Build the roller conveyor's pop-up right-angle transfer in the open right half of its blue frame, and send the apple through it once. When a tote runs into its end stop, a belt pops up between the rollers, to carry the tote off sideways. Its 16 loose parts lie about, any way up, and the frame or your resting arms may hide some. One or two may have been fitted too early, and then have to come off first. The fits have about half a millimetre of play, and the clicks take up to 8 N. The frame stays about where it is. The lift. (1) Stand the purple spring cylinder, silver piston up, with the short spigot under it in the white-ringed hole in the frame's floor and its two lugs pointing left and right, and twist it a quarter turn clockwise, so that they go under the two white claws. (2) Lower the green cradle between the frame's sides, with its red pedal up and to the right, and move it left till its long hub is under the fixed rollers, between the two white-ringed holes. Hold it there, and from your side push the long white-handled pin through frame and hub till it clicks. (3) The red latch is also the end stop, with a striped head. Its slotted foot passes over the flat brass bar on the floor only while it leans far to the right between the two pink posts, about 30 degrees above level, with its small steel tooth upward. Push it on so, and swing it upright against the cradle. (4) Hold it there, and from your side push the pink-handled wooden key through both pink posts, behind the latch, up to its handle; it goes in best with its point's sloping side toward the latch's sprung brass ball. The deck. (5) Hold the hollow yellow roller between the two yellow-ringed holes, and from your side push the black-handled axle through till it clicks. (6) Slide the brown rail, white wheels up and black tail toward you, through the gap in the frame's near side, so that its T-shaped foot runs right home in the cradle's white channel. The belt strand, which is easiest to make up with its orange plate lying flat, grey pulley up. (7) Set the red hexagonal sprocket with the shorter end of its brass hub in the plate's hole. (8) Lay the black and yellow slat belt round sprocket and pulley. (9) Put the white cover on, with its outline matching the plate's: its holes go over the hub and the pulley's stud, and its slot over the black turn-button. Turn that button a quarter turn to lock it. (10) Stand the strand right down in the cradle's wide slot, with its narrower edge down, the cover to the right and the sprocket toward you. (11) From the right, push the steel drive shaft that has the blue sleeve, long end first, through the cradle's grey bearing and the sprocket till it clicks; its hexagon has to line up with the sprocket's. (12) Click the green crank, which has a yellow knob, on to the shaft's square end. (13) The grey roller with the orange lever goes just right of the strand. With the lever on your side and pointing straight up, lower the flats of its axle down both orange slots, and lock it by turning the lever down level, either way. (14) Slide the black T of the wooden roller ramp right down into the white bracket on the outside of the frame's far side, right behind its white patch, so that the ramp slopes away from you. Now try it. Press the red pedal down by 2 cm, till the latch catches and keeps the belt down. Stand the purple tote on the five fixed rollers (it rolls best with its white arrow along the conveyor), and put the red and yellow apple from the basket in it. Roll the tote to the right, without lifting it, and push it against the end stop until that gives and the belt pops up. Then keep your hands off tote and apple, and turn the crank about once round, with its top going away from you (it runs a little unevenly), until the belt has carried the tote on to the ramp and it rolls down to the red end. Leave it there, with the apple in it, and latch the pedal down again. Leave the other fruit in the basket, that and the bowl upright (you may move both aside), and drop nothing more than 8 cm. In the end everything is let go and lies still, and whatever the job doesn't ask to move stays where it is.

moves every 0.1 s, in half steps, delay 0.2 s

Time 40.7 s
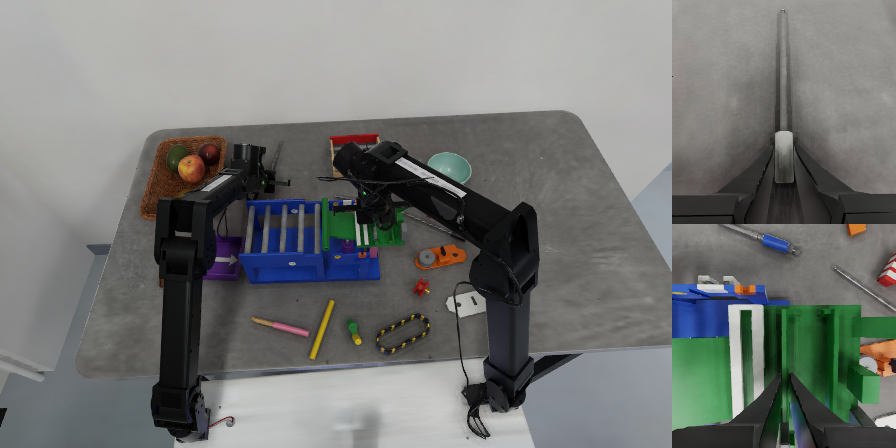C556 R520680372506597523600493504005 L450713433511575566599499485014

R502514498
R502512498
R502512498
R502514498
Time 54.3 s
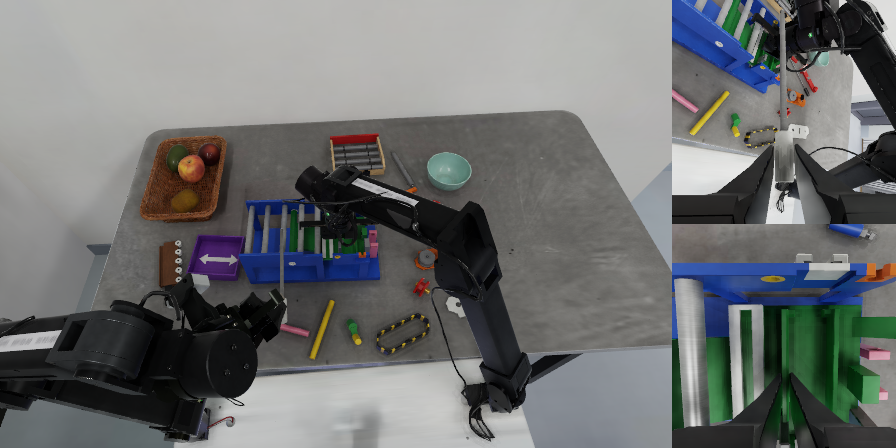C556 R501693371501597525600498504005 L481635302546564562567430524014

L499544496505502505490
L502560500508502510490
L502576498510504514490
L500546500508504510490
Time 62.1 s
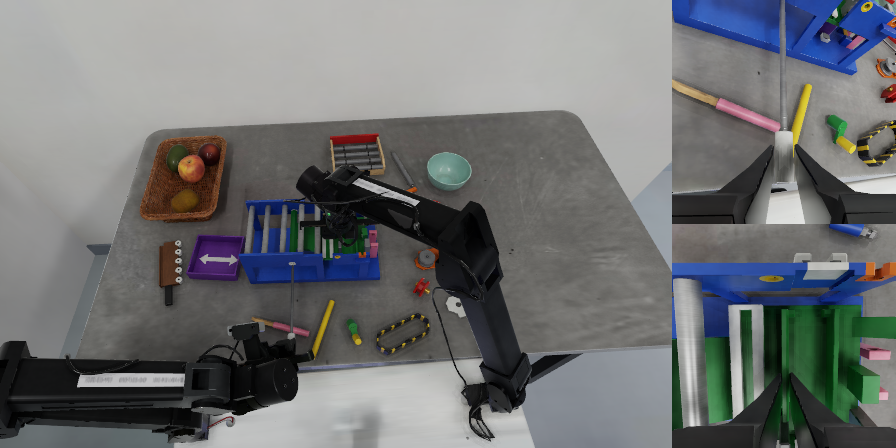C556 R501693371500597525600499504005 L477694310530569566591459502014

L496486499506494499490
L498490502
L500494502
L500494502
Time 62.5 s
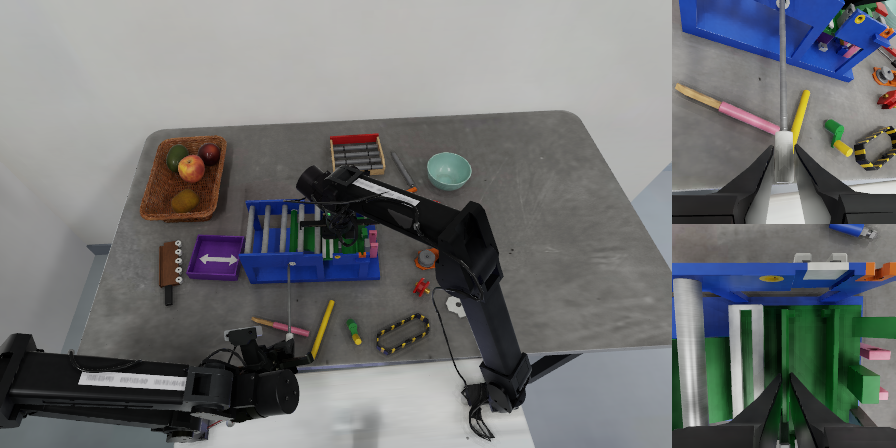C556 R501693371500597525600499504005 L477692309528567569591459503014

L500496502
L500496502
L502496502
hold
hold
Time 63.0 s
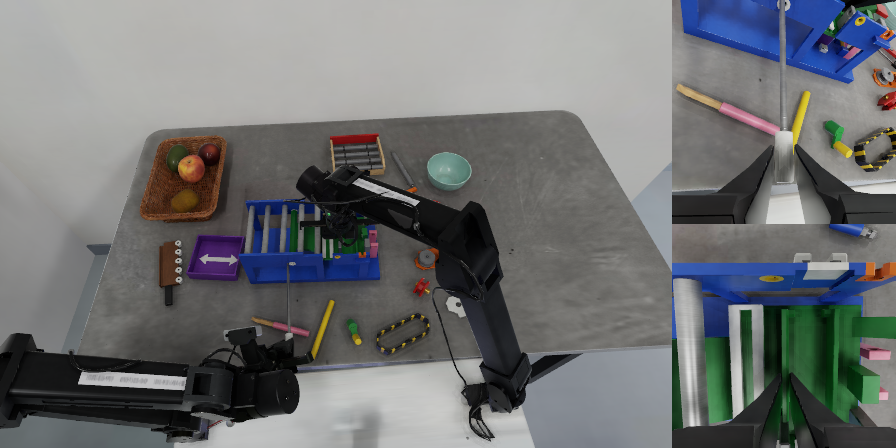C556 R501693371500597525600499504005 L477691309528566569591458503014

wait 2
L502500502498502500490
L503500507494502497490
L506502503494504497490
L505504497496504499490
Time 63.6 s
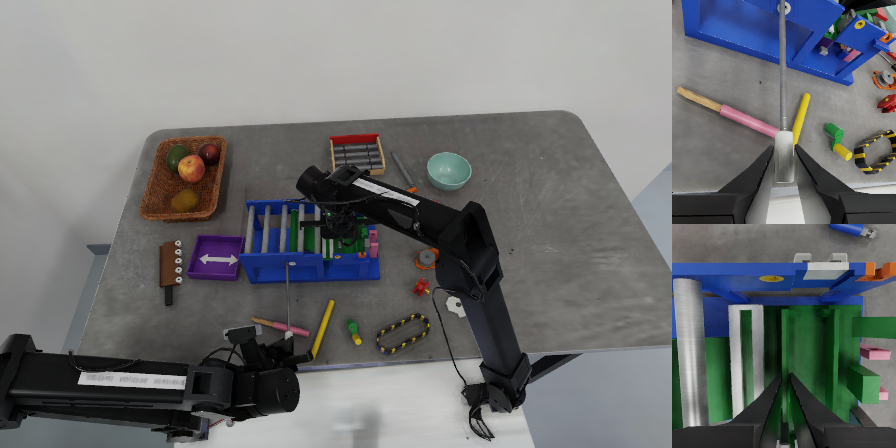C556 R501693371500597525600499504005 L477691310528566570591458504014

L503504496
L500504498
L500504498
L500504498
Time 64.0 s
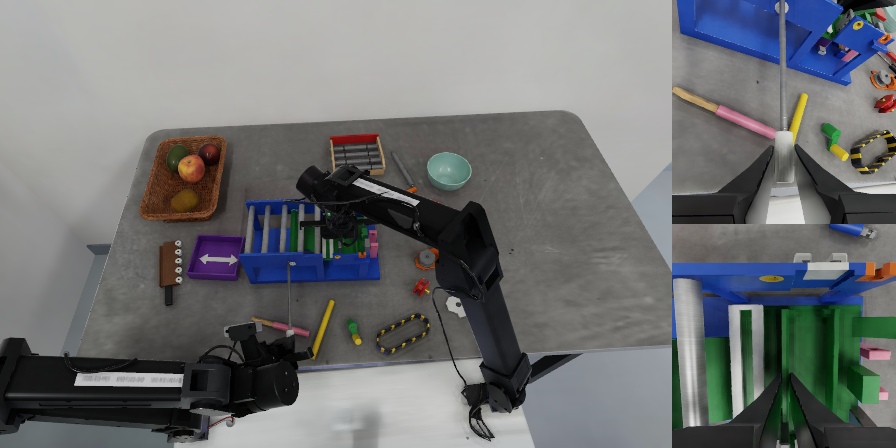C556 R501693371500597525600499504005 L477691310529567569590457504014

L500504498
hold
hold
hold
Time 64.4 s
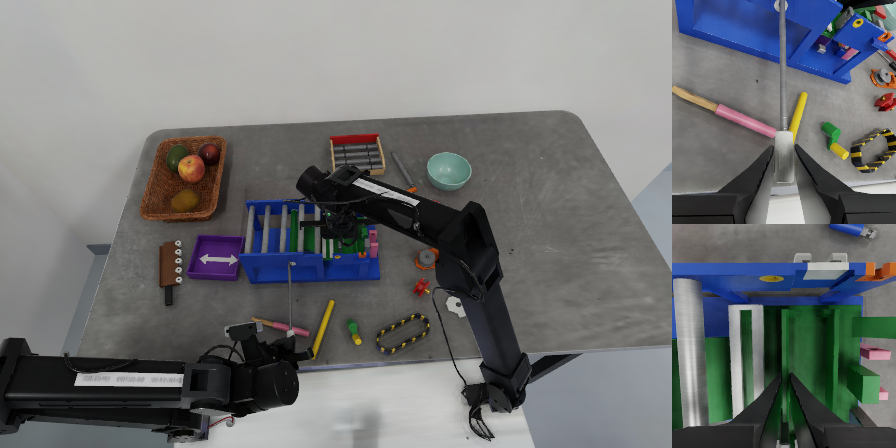C556 R501693371500597525600499504005 L477691310529567568590457503014

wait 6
L502502500
hold
hold
hold
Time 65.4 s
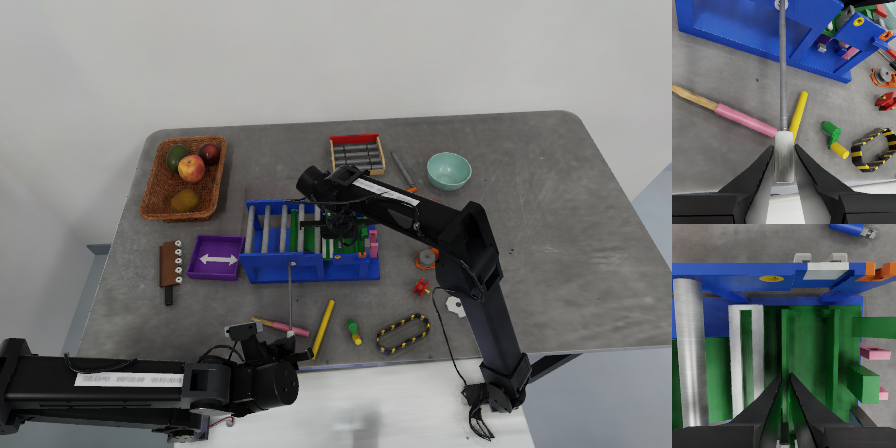C556 R501693371500597525600499504005 L477691310529567568590457503014

hold
L499500506
L498500512
L500500510
L500500500500500500490
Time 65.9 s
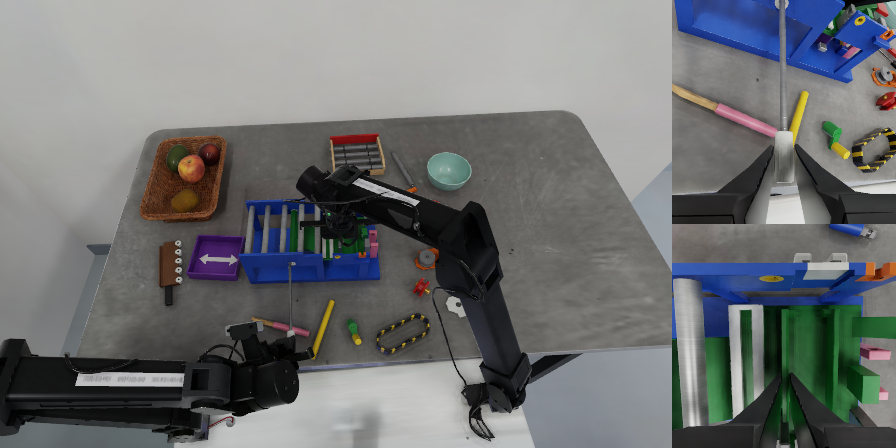C556 R501693371500597525600499504005 L477692310529568567590458503014

L500500500500500500490
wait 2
L499500504
L501500508
L500498512
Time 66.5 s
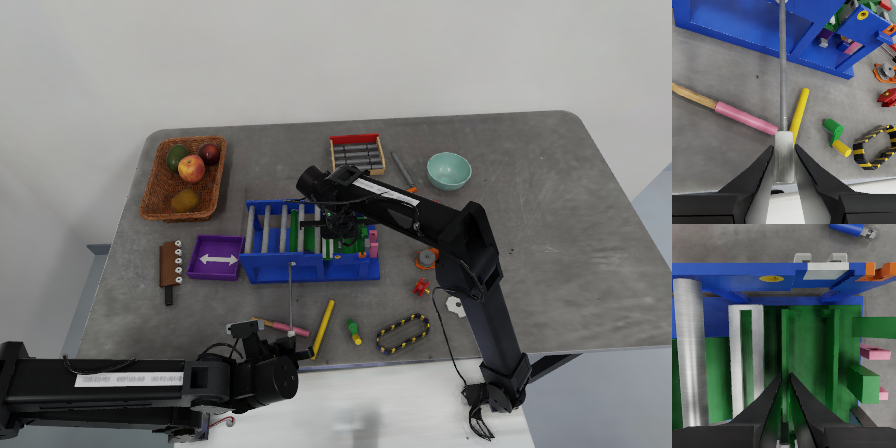C556 R501693371500597525600499504005 L478692310530569566591458503014

L499496516506496499490
L497494518510494500490
L496490522512492500490
L495488526512492500490
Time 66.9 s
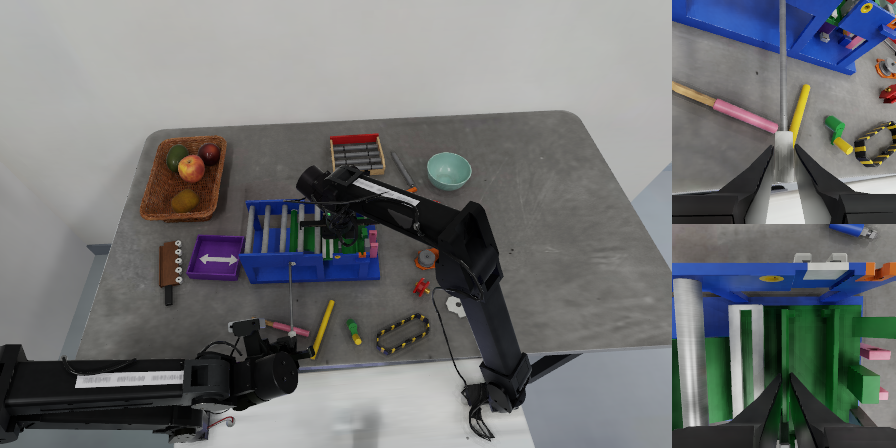C556 R501693371500597525600499504005 L478693311531571564591458503014

L495486530514492499490
L500500500500500500490
L500500500
hold
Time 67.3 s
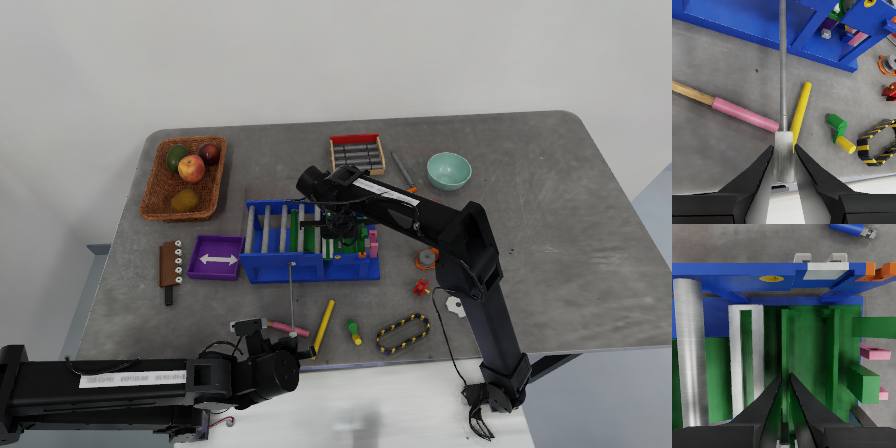C556 R501693371500597525600499504005 L478695311531571563591459502014

L502496502
L502496502
L500490502
L498484500505496497490
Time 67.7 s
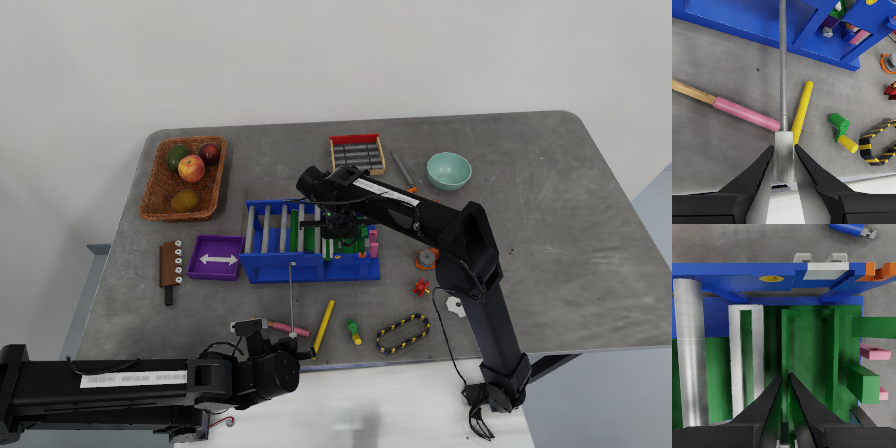C556 R501693371500597525600499504005 L478695311530572563591459502014

L498482498507496497490
L498478500509494496490
L496478499509494496490
L496478501507494495490
L498484502505494497490
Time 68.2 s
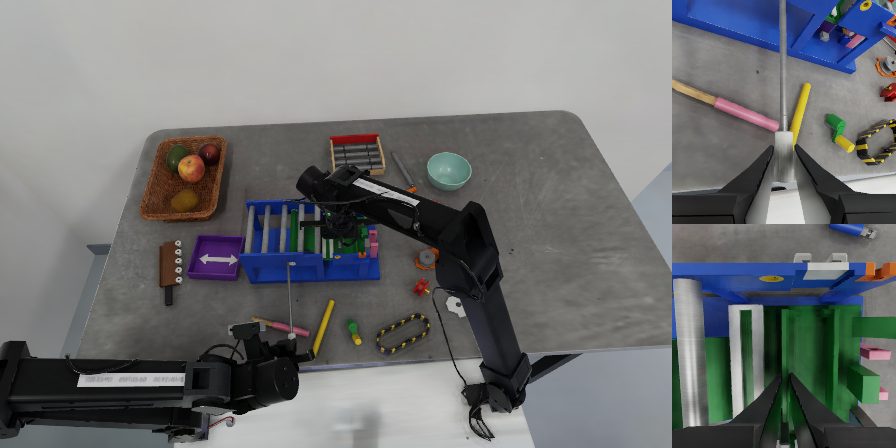C556 R501693371500597525600499504005 L478693310530570565591458502014

L500488502
L499492504
L501494504
L501494504
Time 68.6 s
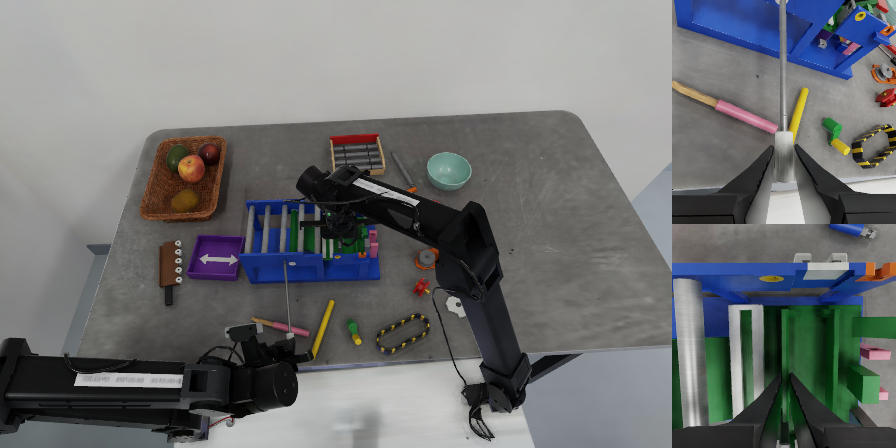C556 R501693371500597525600499504005 L477692309530568567590457503014

L501492504
L502492502
L500496502
hold
hold
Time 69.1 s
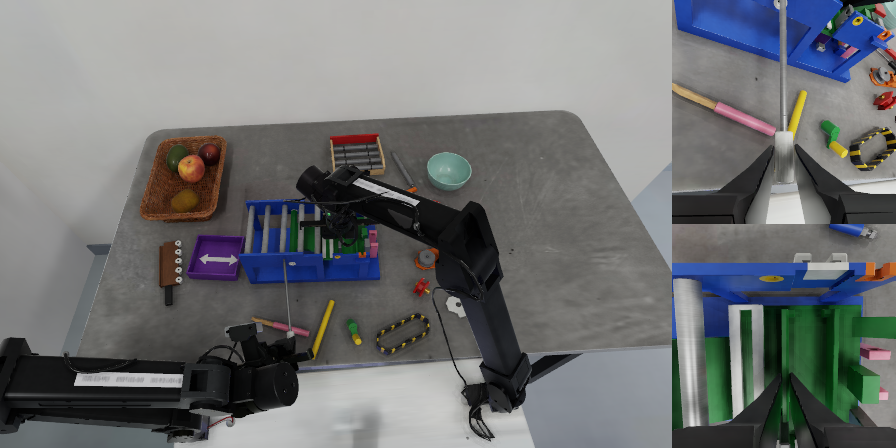C556 R501693371500597525600499504005 L478691310530567568590457503014

L500498502
L499496504
L500496502
hold
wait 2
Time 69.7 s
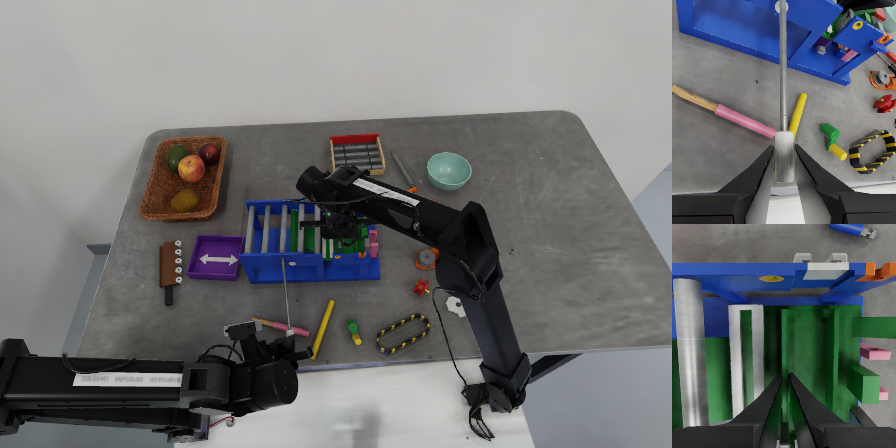C556 R501693371500597525600499504005 L477690310529567568590456504014

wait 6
L502506500
L502508500
L502508500
L500508500
L498508500
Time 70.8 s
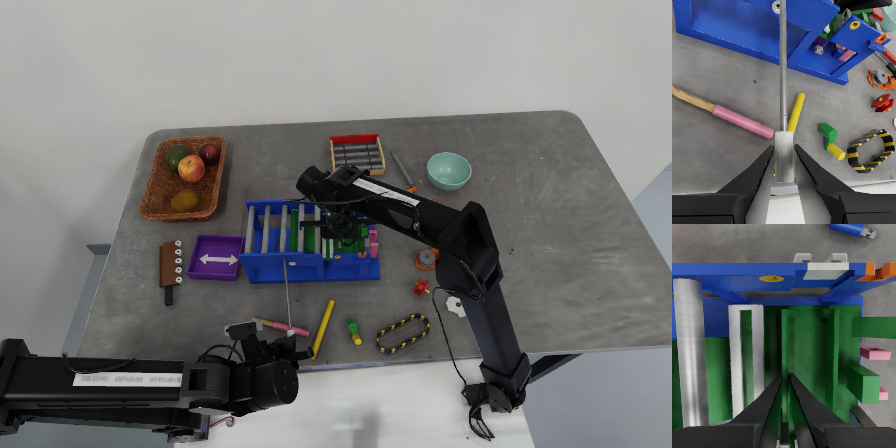C556 R501693371500597525600499504005 L478690310530567568590456503014

L498508500
L498506500
L498504500
hold
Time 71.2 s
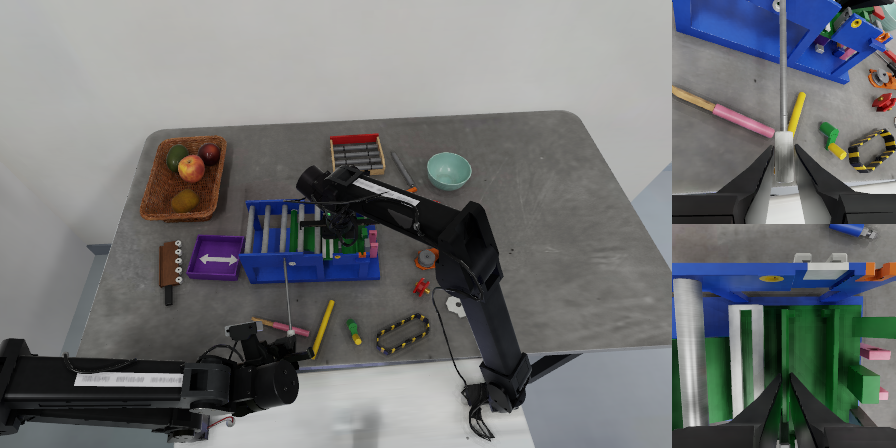C556 R501693371500597525600499504005 L478691310530567568590456503014

hold
L499502506
L500502512
L500500510
L500494510
L498490514
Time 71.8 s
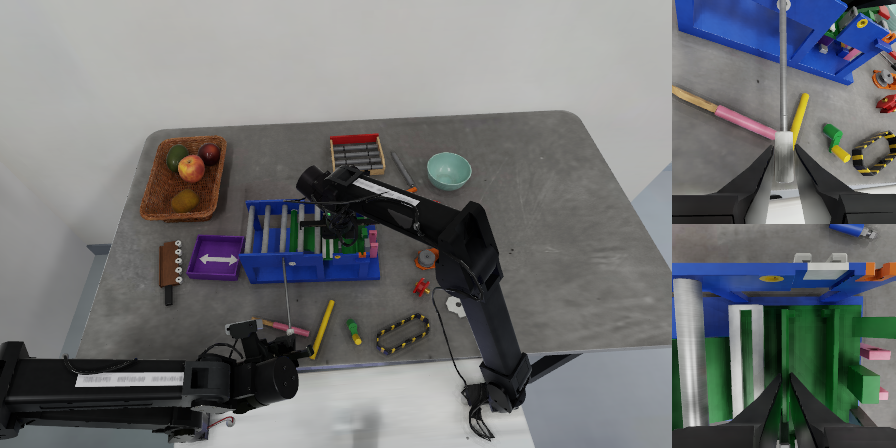C556 R501693371500597525600499504005 L477692311529568567590457504014

L497488516
L500500500500500500490
L500500500500500500490
hold
